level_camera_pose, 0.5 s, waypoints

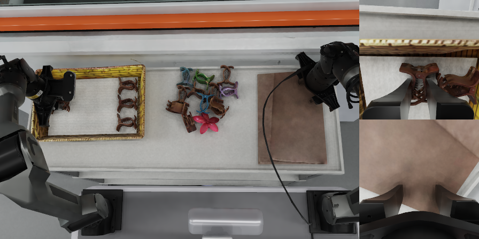R 265 906 311, -2 100 4, -46 -4 89, 51. L -423 890 287, 0 100 1, -3 -1 100, 19. Camera 846, -9 96 25, 100 9 0
R566726328498600504454496589051 L394722322500600501497499600019

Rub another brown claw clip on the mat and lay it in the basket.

R567727325499600500452499588050 L395723321500600500497500600034
